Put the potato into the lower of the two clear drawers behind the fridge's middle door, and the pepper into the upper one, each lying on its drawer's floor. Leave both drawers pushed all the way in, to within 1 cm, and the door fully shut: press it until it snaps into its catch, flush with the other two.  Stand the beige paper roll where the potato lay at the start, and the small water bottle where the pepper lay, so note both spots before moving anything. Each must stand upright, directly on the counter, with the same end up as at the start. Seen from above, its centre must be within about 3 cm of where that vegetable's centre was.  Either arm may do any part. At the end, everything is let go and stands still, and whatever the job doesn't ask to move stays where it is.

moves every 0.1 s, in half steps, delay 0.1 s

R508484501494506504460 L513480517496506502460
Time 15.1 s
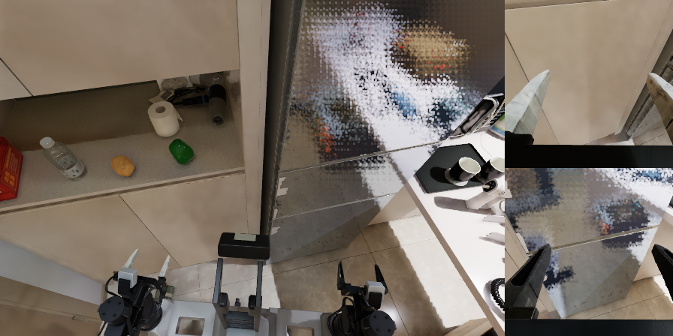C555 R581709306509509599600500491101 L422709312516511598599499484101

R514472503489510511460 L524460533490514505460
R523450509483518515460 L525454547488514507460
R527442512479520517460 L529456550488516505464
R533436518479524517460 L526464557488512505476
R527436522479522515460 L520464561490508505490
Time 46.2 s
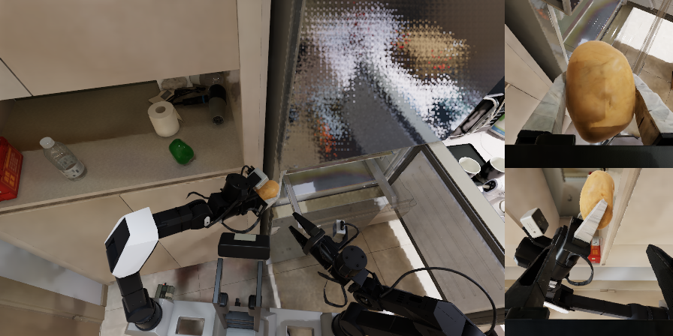C555 R528678327437500577500600500090 L512679352566550556565500424060

hold
R485500521
R472502540
R463506554
R461506557
R461504557
R461504557
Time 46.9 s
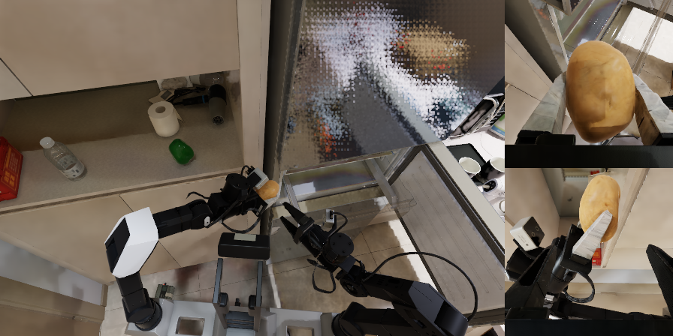C555 R521678336436499577500600501090 L512679352566550556565500424060

R459504557
R459502555
R467502546
R472502538
R482500527
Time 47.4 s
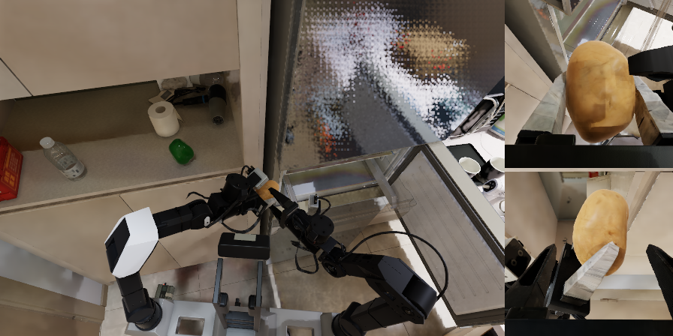C555 R512678348436500577500600500090 L512679352566550556565500424060

R485500523
R491500517
R493502512
R499502508
R500502506
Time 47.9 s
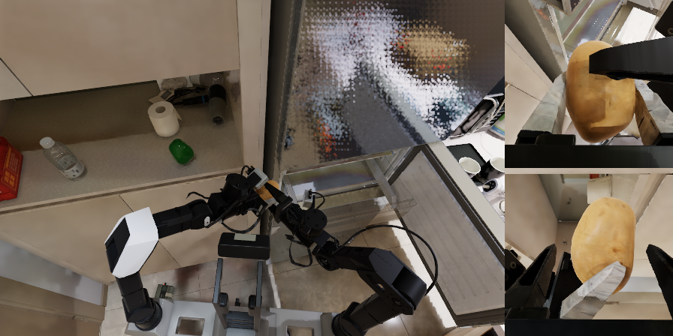C555 R509678351436499577500600501090 L512679352566550556565500424060

R500500504500500500460
R500502504500500500460
R502502504500502500460
R502502502500502500460
R502502502500502500460
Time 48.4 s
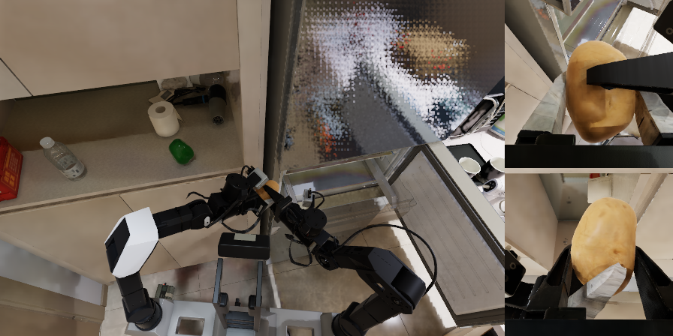C555 R509678352436499577500600501055 L512679352566550556565500424060

R502500502500502500460
R502500502500502500460 L500500500500500498520
L500500500500500500520
L500500500500500500517
L500500500
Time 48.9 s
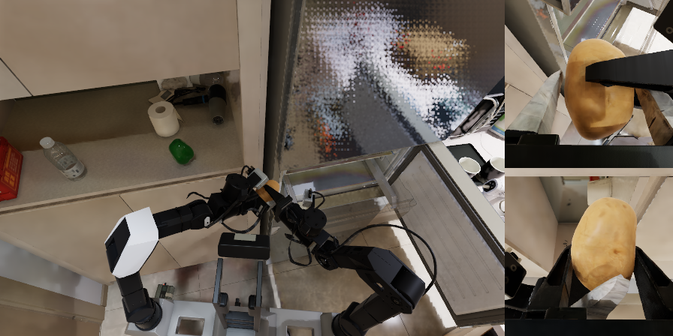C555 R509678352437499577500600501054 L512680352566550556565500424077

R521504513498500498490 L481488487
R546510527496502496490 L460474472
R562520532492506495490 L444464465
R566524526492510493490 L440464468
R563532518487510491490 L434478476502498498523
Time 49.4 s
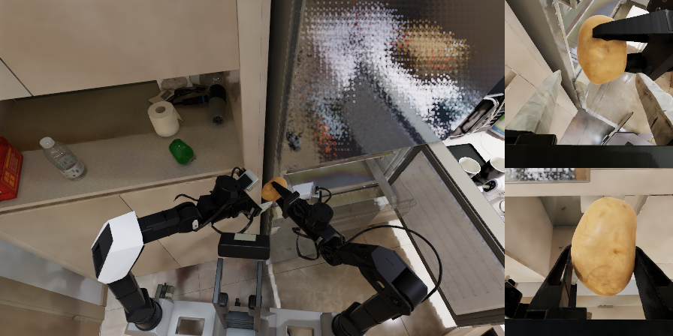C555 R517681357438504579503600497054 L505675347566550556565501424078

R561538514485510489490 L431486484502496498523
R561540512485512489490 L426494497504494498513
R559542512485512489490 L424496507504492496500
R555546513483512489490 L425506517504490496500
R553546515481512489490 L427510523506488496500
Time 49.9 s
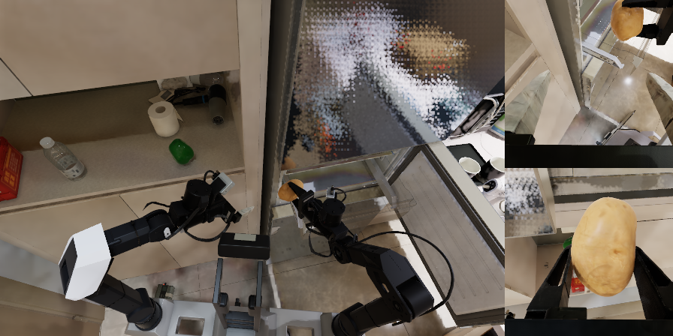C555 R531691361447519583510598484054 L489673345566547559567500426100

R551546517481510489490 L427514525508486494500
R549548521481510489490 L427516525509486491500
R548544527483510489490 L425514523511482491500
R544550529481510489490 L423514523511478489500
R542550535481510491490 L425510519513476489500
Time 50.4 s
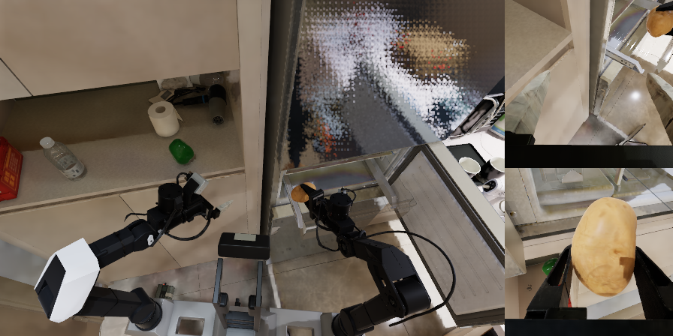C555 R543702366457536583517593468054 L473676350561537569575500434100

R538548538481508491490 L423508517515474489500
R539546540481506491490 L425508515515472491500
R537546542481506491490 L425510517513470491500
R539544544481508491490 L427512519510470495500
R537546542481508491490 L425512521506472498500
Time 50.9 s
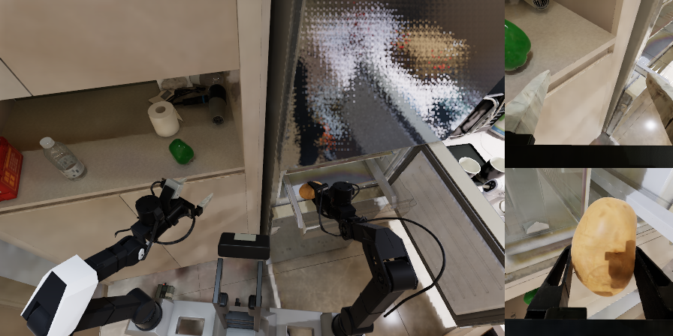C555 R552713373465551579521586454054 L458677354549524584586501449100

R541544542479508491490 L427512525504472498500
R543546539477508491490 L428512527502472498500
R546544535475510492490 L436514528500476500500
R550542529475510492490 L444514530498478500500
R555540521473510490490 L458514529498484500500
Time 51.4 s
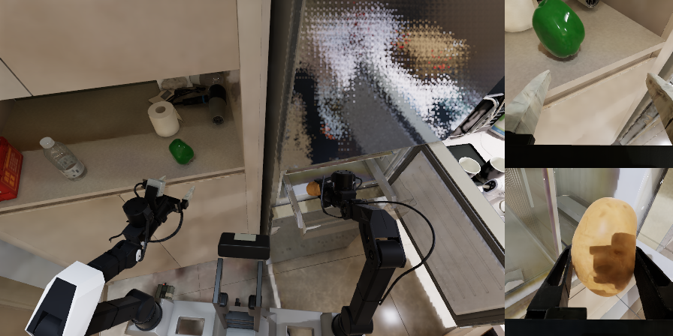C555 R562724382475567570523574437054 L441679360530520593595501469100

R559540514471510490490 L470512526498488500500
R557542506471510492490 L479510523498492500500
R554546501473510492490 L485508521498494500500
R548552495476510494490 L489506517
R542558495478508495490 L491502515500496500500
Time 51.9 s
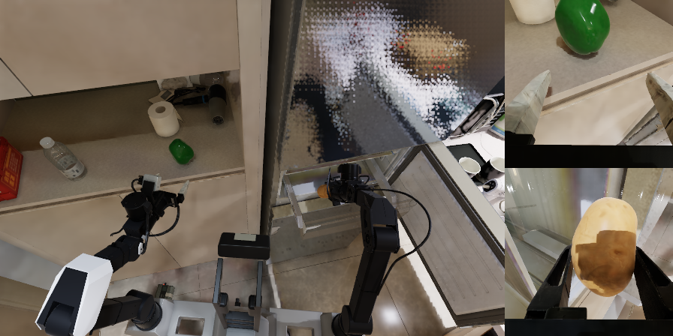C555 R576736384487584552521554418054 L434683366522522595597501478100

R532558496484506497490 L493502512
R522554499490504497490 L495502512
R512544497492502499490 L495500510500496500500
R506526500 L494500506
R504522500 L496498504
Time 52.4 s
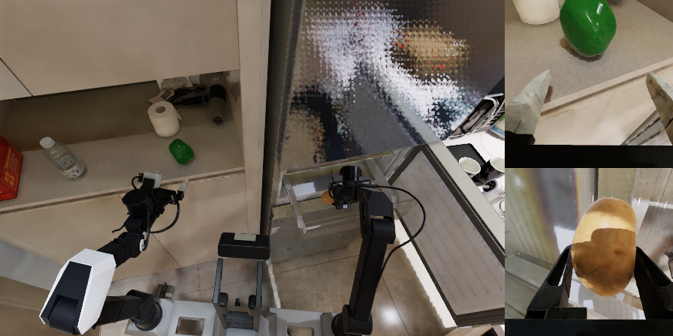C555 R582748384491590543519544412054 L433683368520523595598501479100

R502520500
R500522500
R500522498 L498500502
R500520498 L496500504
R502518498498500498490 L498500504
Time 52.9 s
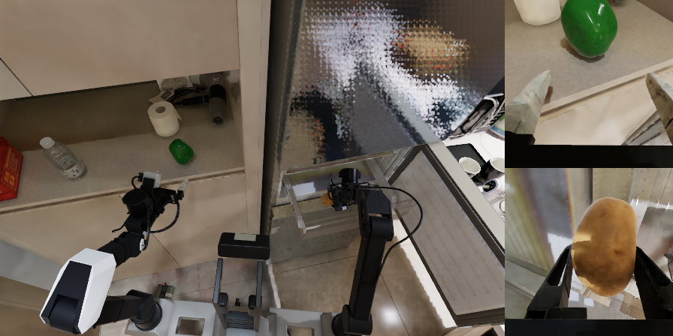C555 R583752385491590543519544412054 L433683368519523595598501480100

R502516498
R500516498
R498510498
R498508496
R498508494
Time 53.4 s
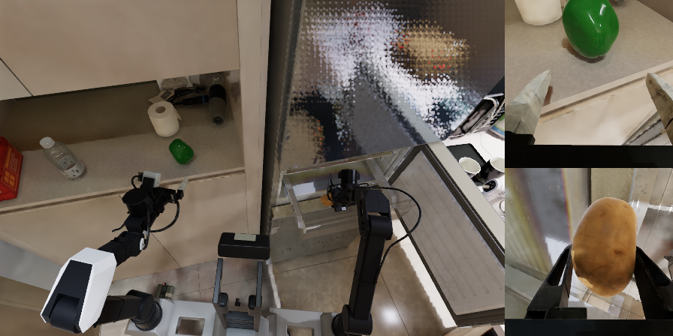C555 R583754385492590544519544412054 L433683369519522596598501480100

R500508494
R500508494
R498508494
R498508496
R500508496
R500506496
R500506496
R500506496
R500506496
R500506498
R500506498
R500506496
R500506498
R500506498
R500506498
R500506496498500500519
R500504496498500500519
R500504498498500500516
R500496500
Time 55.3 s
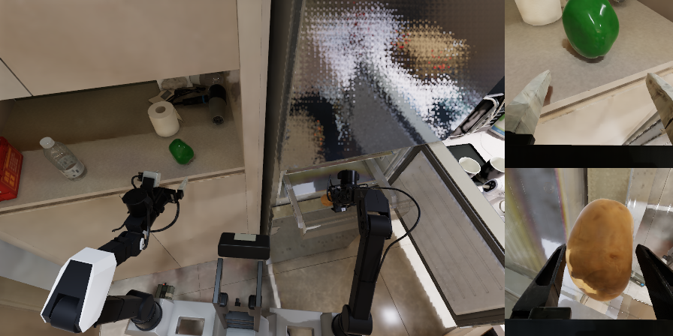C555 R583756385492590543519543412069 L433683369519522596598501480100

R502464494
R503432488
R503400492506498502500
R504376502516496501500
R504370500522492503460
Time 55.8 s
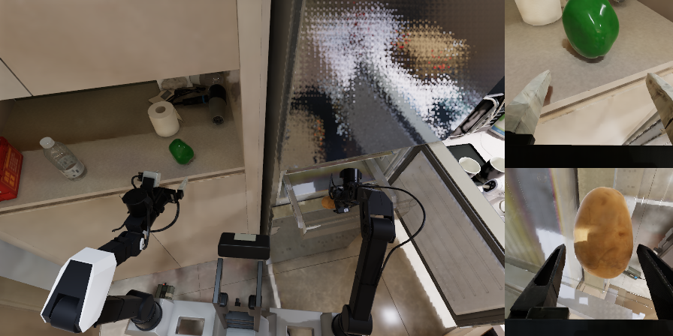C555 R583748380491592538520539410071 L433683369519522596598501480100

R502376494524488504460
R505380486526486504460
R509382479528486506462
R516398465531490508474
R521418451528492506492
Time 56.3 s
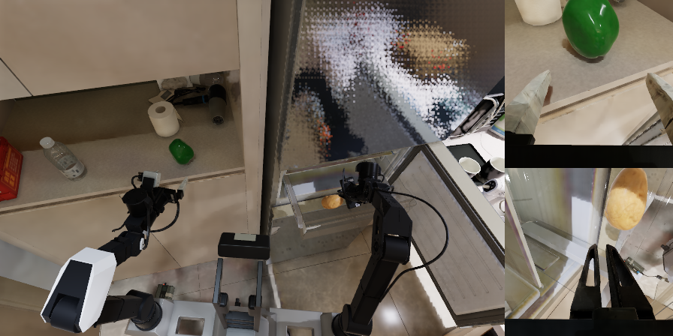C555 R583724375481584550528554420004 L433683369519522596598501480100

R526450440526498506500
R528468440526502506500
R532492436522506505500
R532504434520508503500
R530508440518510503500
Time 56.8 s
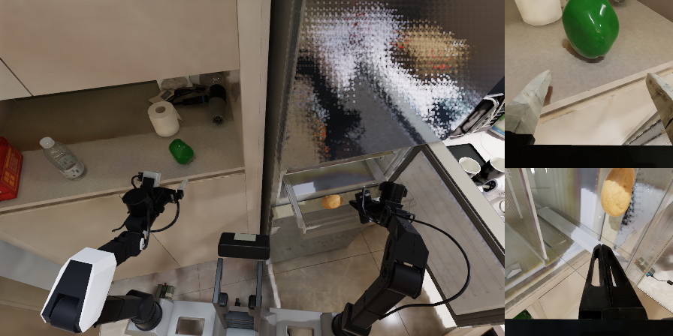C555 R589718362476574563525567430000 L433683369519522596598501480100

R527518444516510503500
R527526448518510501500
R525530450516510501500
R519538459514512501500
R516544469512512499500
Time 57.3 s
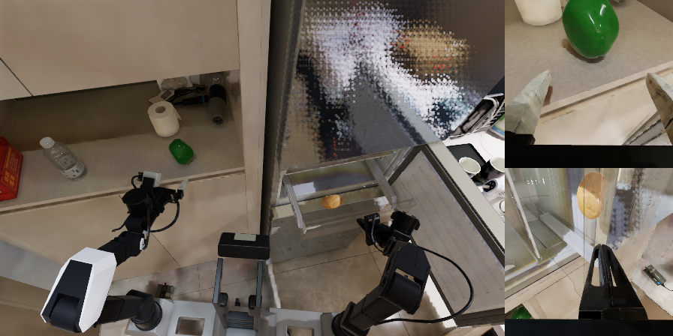C555 R596726348479565573517576437000 L433683369519522596598501480100

R507554482510508499500
R501562492508508501500
R496566504506506502500
R493566512
R486538533504500502500
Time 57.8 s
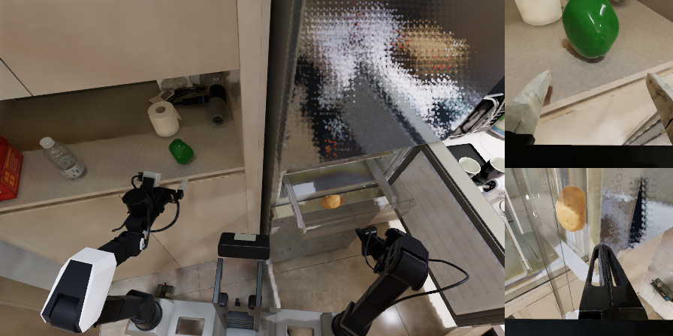C555 R597741345485560578513580441000 L433683369519522596598501480100

R485510551508498501500
R486488565514496499500
R491484573516498497500
R489484579514498497500
R486480589516496497500
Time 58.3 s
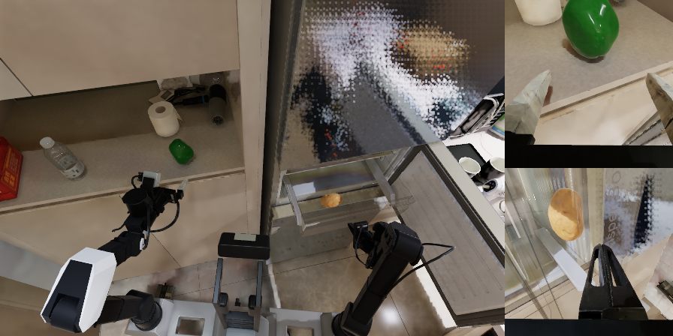C555 R594747355484559579510581442000 L433683369519522596598501480100

R485478587516496497500
R485478587516498499500
R486478589514498499500
R487478587514498497500
R485476587518498499500
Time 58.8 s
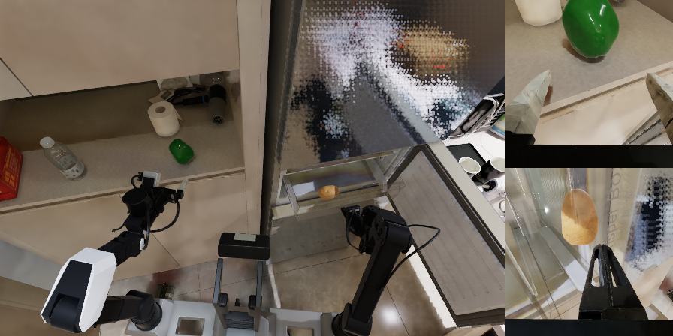C555 R590747372483555582510584446000 L433683369519522596598501480100

R486476589520500501500
R485476587518500499500
R485474587520498499500
R484472589522498501500
R485472587522498501500
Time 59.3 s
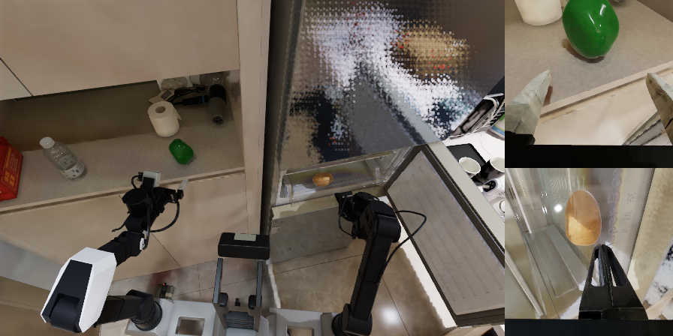C555 R587747389482548586509587452000 L433683369519522596598501480100

R488472571520500501500
R492472557516500501500
R493472543514500499500
R494472536512500499500
R496472532512500501500
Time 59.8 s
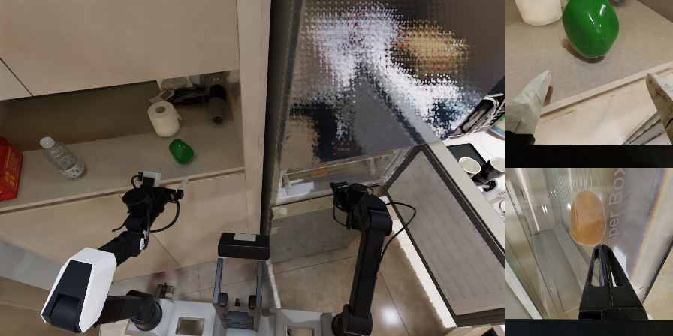C555 R584747401482542589508591459000 L433683369519522596598501480100

R496472530512500501500
R498472524512500499500
R499470516510500499500
R507462488510498499531
R516452463512494499531
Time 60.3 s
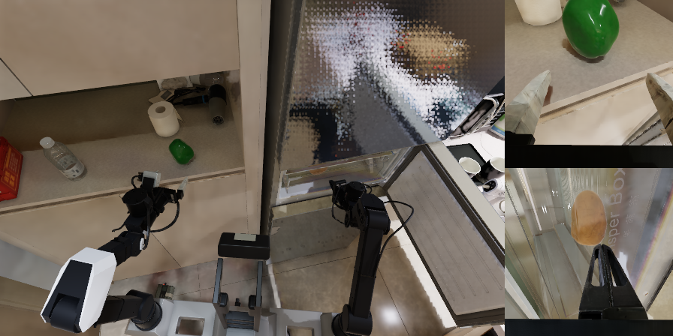C555 R584747403481540590507591460004 L433683369519522596598501480100

R529428456514488501523
R542406463516484501505
R547388483516486501500
R548382497514488499500
R548378503516504499500
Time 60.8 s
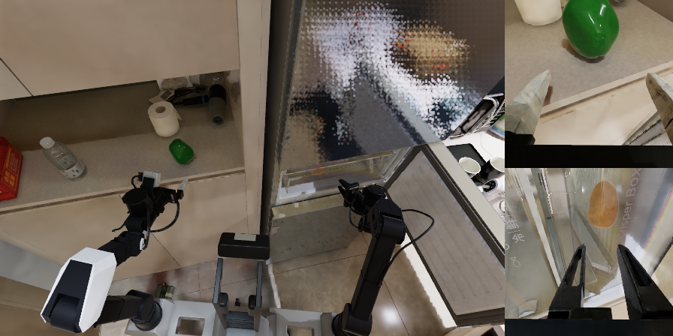C555 R590735394470536588509593465031 L433683369519522596598501480100

R552374503518518499500
R546382505530518502500
R547386513540512505500
R545396521546508505500
R542410525544506505500
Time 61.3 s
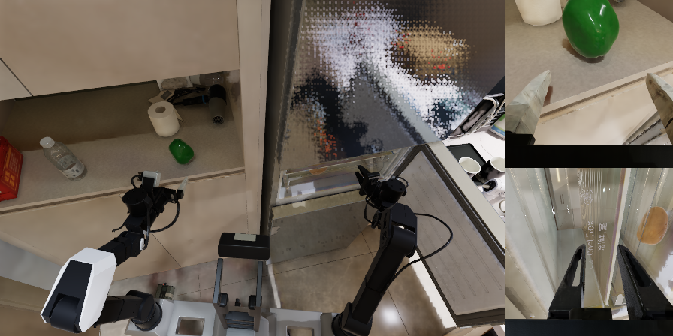C555 R602710396478516596502599484031 L433683369519522596598501480100

R529424542538502504500
R517434555532500502500
R506452538522500499500
R499468516512500497500
R496476502508498498500
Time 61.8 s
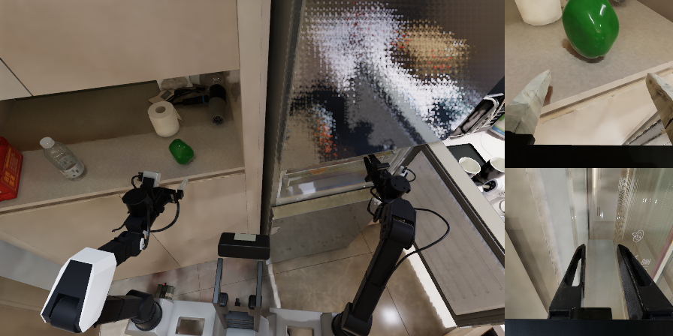C555 R608701404481495598498600504031 L433683369519522596598501480100

R496474500508498498500
R496474500506498498500
R496474500506498498500
R496480498
R498488498
